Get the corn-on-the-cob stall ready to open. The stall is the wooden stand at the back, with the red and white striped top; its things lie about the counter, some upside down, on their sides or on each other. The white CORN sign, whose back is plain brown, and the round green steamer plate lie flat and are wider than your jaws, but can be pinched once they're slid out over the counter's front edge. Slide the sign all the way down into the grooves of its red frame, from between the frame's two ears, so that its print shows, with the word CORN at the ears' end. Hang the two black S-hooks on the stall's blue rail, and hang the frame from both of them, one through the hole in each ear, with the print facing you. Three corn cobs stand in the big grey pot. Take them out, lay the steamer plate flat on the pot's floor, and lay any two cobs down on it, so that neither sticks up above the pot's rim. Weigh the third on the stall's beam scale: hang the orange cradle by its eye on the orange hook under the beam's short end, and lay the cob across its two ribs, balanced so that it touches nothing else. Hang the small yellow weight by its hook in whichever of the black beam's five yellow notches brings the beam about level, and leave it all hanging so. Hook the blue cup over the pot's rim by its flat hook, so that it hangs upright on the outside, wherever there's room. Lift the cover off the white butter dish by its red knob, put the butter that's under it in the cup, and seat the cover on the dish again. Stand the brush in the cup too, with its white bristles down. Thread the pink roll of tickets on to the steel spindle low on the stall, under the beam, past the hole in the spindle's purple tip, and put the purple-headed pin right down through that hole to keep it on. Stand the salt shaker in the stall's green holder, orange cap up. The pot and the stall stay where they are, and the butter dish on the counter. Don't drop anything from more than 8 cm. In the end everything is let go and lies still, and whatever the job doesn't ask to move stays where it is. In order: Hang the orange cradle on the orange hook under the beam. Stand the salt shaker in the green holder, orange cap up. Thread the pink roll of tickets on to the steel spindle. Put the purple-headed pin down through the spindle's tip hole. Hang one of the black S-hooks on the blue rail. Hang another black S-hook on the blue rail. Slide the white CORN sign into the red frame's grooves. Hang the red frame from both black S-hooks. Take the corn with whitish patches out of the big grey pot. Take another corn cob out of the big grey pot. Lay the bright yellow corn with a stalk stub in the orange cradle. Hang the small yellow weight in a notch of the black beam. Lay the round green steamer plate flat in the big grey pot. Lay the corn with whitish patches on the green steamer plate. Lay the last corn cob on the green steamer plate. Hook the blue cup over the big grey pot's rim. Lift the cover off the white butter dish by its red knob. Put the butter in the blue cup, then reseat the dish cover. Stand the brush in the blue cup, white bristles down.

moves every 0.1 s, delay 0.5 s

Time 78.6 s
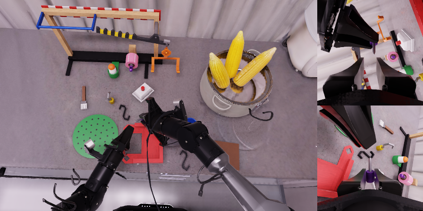C565 R488663312442568546472431567015 L480655303542505591467594510019

R477468554547491487490 L446503483493500540500
R481468552548494485490 L443506477491498540500
R487470549547497483490 L441510471488497539500
R491470547547499481490 L442512467486496537500
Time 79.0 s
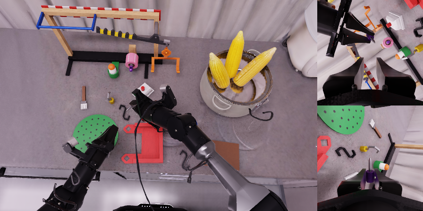C565 R479661326437556554457417536015 L467651302538518591442581508019

R497472544545503479490 L448514463485496532500
R501472541543505477490 L452515462484496528500
R505475538541507475490 L461514464485496523500
R508476536540509472490 L470512467487496519500
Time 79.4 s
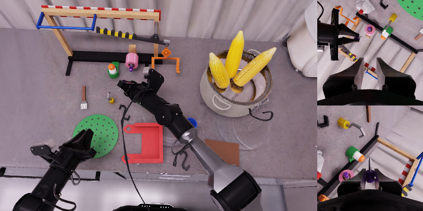C565 R470659347437534570439423483015 L446648295524535591411545506019

R511477530535510472490 L480510474489497513500
R513477524529511475490 L484510480490497509500
R510472513519507485490 L491510490491498504500
R505466503512503493490 L497511498492500501500
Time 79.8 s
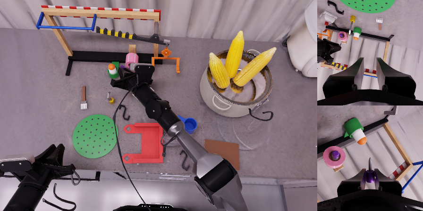C565 R469661361443520580424451458015 L430649285506547588401515498019

R500462497508499499490 L501511502493501499500
R498460495507498501490 L502511503494501498500
R497461494507497502490 L503511504494501497500
R497462494506497502490 L503511504494501497500
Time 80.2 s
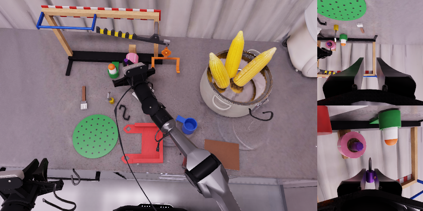C565 R472666372455510589411492456015 L422648275494550586400499494019

R497466494505497502490 L503510504494500498500
R497474495504498501490 L502507503496500498500
R497487497 L500504502
R498497498 L499502501
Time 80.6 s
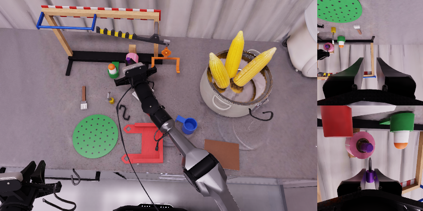C565 R474666373458509590409498458015 L421648274493551586400496494019

R499503499
R499504500
R500504500
R500503500
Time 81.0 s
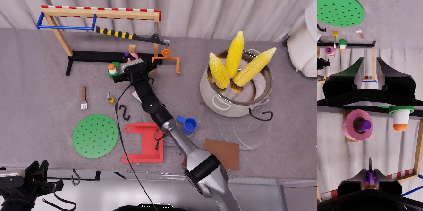C565 R473657373457504590410499457015 L422650275494555584400498494019

R500503500
hold
hold
hold
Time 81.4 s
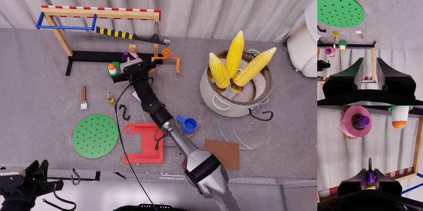C565 R473656372456503590410499456015 L422651275494555583400498494019

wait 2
R502510503499501499490
R504521506498503498490
R506525507498504498490
R506528508497504498490
R505520506498503499490
R505510504
R505503503
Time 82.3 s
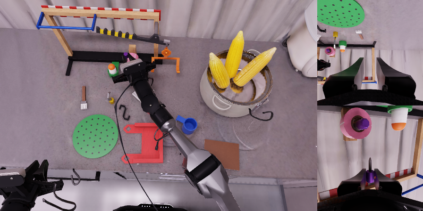C565 R473658372456504590410499456015 L422651275494555583400498494019

R504501503
R504500503
R505499503
R504499503
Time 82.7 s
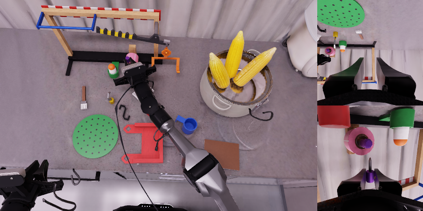C565 R473665373458508590409500458015 L422651275494555583400498494019

R503500502
R502500502
R502500501
hold
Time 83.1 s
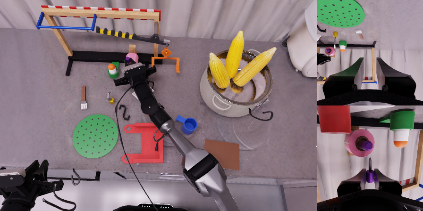C565 R473665373459508591409499458015 L422651275494555583400498494019

hold
R501503501
R502506501
R502509502
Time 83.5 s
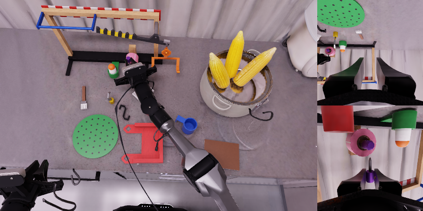C565 R474665374459507591409500459015 L422651275494555583400498494019

R502509502
R501506501
R501504500
R501503500
R501502500
hold
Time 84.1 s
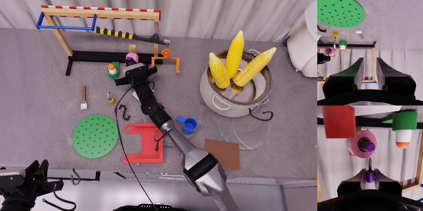C565 R474666374459507591409499459015 L422651275494555583400498494019

R501503500
R501506501
R500506501
R500507501
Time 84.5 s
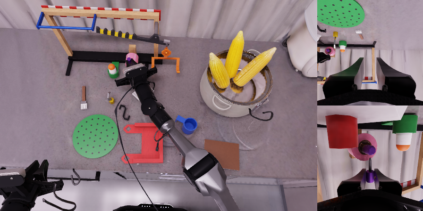C565 R474667374459507591409500459015 L422651275494555583400498494019

R501509501
R501510501
R501512501
R501515501
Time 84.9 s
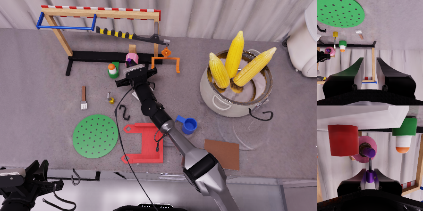C565 R474669374459508591409500459015 L422651275494555583400498494019

R501517501
R502519502500502500490
R502519502
R502518502
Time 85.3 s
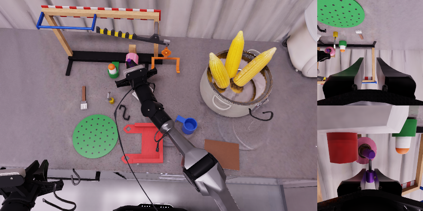C565 R474669374459507591409500459015 L422651275494555583400498494019

R502518502
R500500500500500500490
hold
R500503500
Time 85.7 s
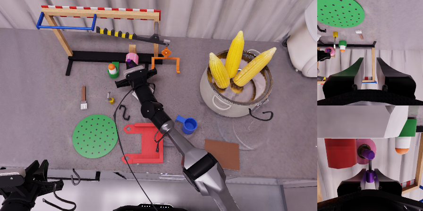C565 R474669374459505591409499459015 L422651275494555583400498494019

R500503500
R502497501499501499490
R504492502
R504489501498502498490
R504486501498502499490
R503487501
R501489500
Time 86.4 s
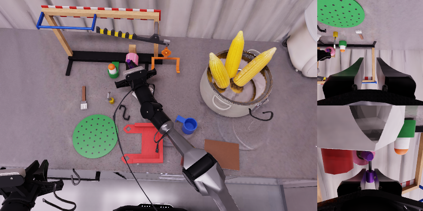C565 R474670374459505591409499459015 L422651275494555583400498494019

R500490499
R499491499
R499491499
R499491499
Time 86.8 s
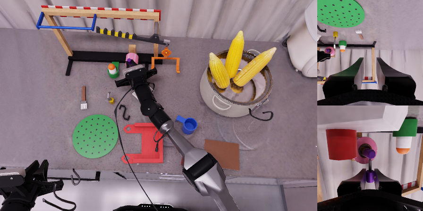C565 R475669374460508591408500460015 L422651275494555583400498494019

R499492499
R499494499
R499497499
hold
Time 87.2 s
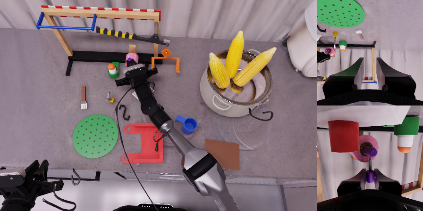C565 R475668374461508592408500461015 L422651275494555583400498494019

hold
R499502500
hold
hold
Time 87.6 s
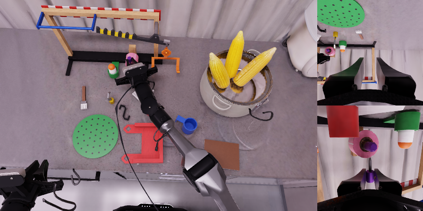C565 R475666374461507592408500461015 L422651275494555583400498494019

hold
R499504500
R499507500500499500490
R499508500
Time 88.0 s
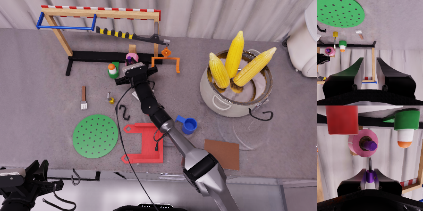C565 R475666374461507592408500461015 L422651275494555583400498494019

R499509500
R500508501
R501508501
R502508501
R502508501
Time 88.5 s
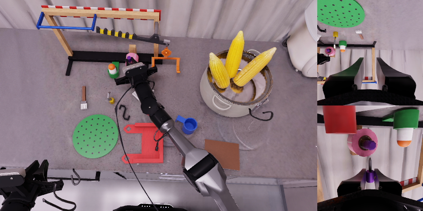C565 R474665374460506591409499460015 L422651275494555583400498494019

R502507501
R501507501
R501508501
R501508501
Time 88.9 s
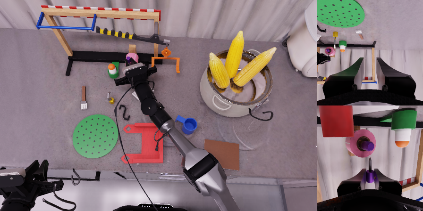C565 R474666374459507591409499459015 L422651275494555583400498494019

R501508501
R501507501
R500500500500500500490
hold
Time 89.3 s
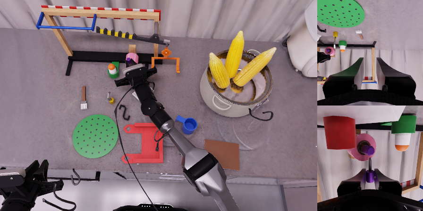C565 R474668374459508591409499459015 L422651275494555583400498494019

hold
hold
R501496500
R503491501500502501490
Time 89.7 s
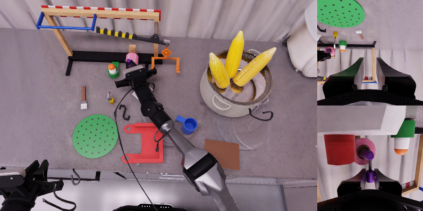C565 R474669374458508591409499458015 L422651275494555583400498494019

R503487501
R503483501
R502485500
R502486500
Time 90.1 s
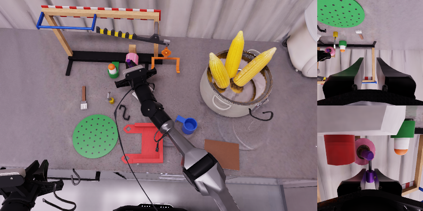C565 R474669374458508590409500458015 L422651275494555583400498494019

R501488499
R500488499
R500489499
R500490499
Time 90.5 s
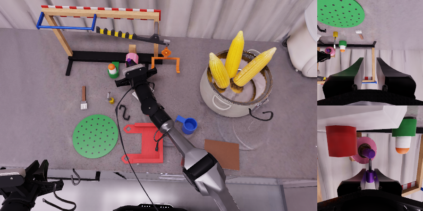C565 R474669374460509591409499459015 L422651275494555583400498494019

R500491499
R500494499
R500497500
hold
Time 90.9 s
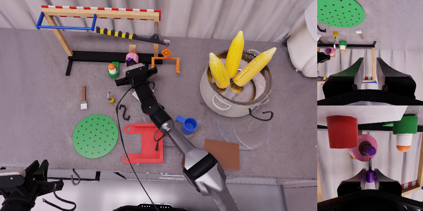C565 R475667374460509591408499460015 L422651275494555583400498494019

hold
hold
R499504500
R499507499
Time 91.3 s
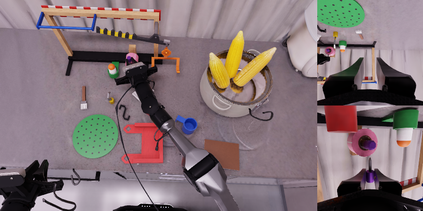C565 R475665374460507591408499460015 L422651275494555583400498494019

R499508499500500499490
R500510499
R500509499
R500506499
R500503499
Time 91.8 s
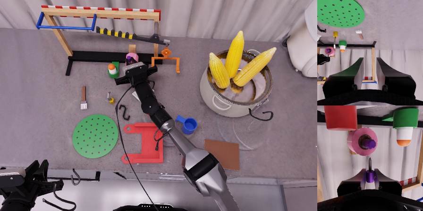C565 R474665374460507591409499460015 L422651275494555583400498494019

hold
hold
hold
hold
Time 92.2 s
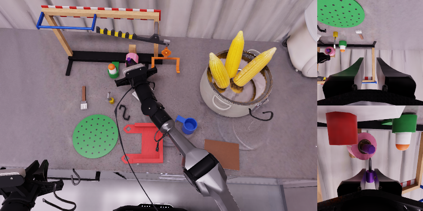C565 R474667374459508591409500459015 L422651275494555583400498494019

R500503499
R499505499
R498507499
R498508500
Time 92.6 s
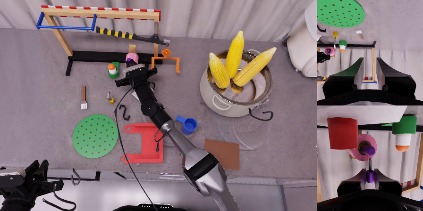C565 R474668374459508591409500459015 L422651275494555583400498494019

R498509500
R498512500
R499515500
R499516500
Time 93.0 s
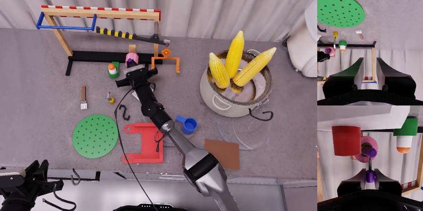C565 R475669374460508591408500460015 L422651275494555583400498494019

R499516500500501500490
R499519501
R499518501
R500500500500500500490
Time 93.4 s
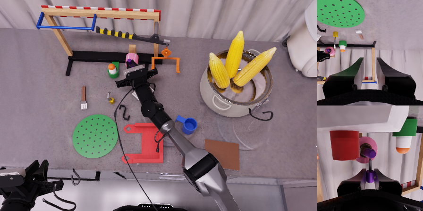C565 R475669374459507591409500459015 L422651275494555583400498494019

hold
R500503500
R500503500
R500498500
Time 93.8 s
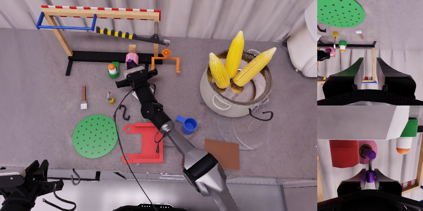C565 R475669374460505592408499460015 L422651275494555583400498494019

R501494500
R500491500498500499490
R500487500498500499490
R500489500
R499492499
R498496499
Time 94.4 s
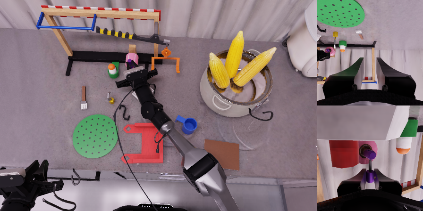C565 R475669374460505591408500460015 L422651275494555583400498494019

R497498499
R497498499
R497498499
R497499499
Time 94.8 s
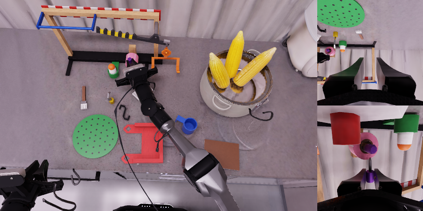C565 R475667374461507592408500460015 L422651275494555583400498494019

R498500499
R498501499
hold
hold
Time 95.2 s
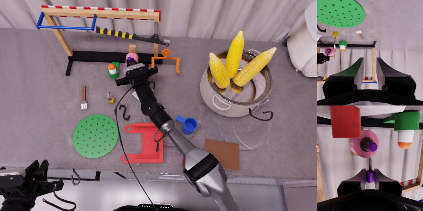C565 R475666374461507592408500461015 L422651275494555583400498494019

hold
hold
R500503502
R500505503
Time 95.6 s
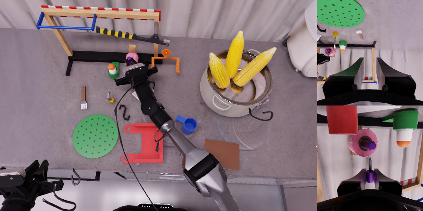C565 R475665374460507591408500460015 L422651275494555583400498494019

R500506503
R501509503
R501509504
R501507503
R502505503
R502504502
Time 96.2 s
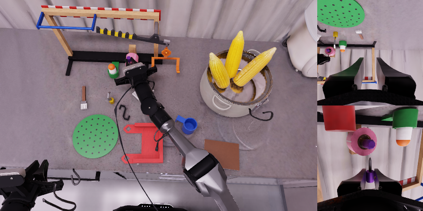C565 R474665374460506591409500459015 L422651275494555583400498494019

R502504502
R502504502
R502504502
R502506502
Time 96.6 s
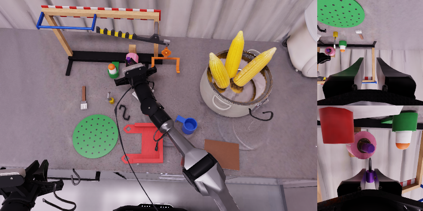C565 R474667374459507591409500459015 L422651275494555583400498494019

R502508502
R502508502
R501509501
R502511501
R502512502
R503512502
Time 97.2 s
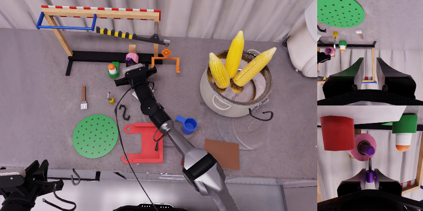C565 R474668374459507591409500459015 L422651275494555583400498494019

R504511502
R505513503
R505515503
R506512503
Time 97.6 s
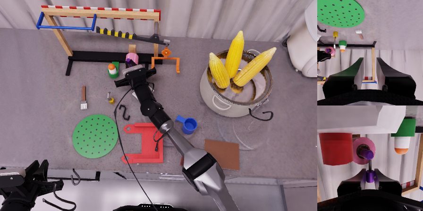C565 R473670374459507591409499458015 L422651275494555583400498494019

R507510504500503499490
R507506504501503500490
R507502504501503500490
R507502504501504500490
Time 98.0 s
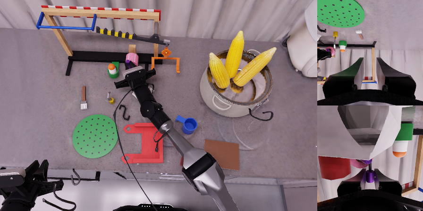C565 R473671374457507590410499457015 L422651275494555583400498494019

R507502504501504500490
R507502504501503500490
R500500500500500500490
hold
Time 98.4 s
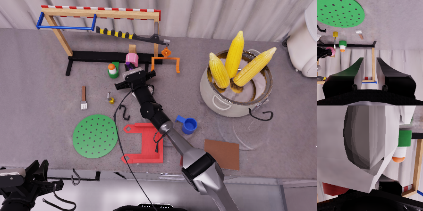C565 R472674374457508590410499457015 L422651275494555583400498494019

hold
hold
R502494501500501500490
R504489501
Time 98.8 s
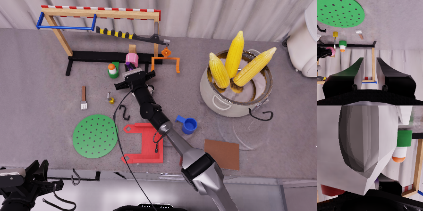C565 R472674374458508590409499458015 L422651275494555583400498494019

R505483502
R506479503501502500490
R507473503
R507468503
R507471503
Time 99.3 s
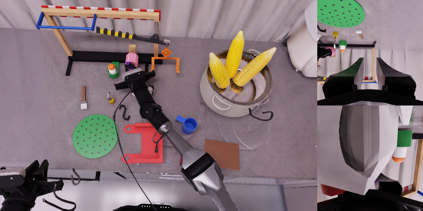C565 R472674374458508591409500458015 L422651275494555583400498494019

R507473503503500501490
R506477502503500501490
R504482501
R497487497502497500490
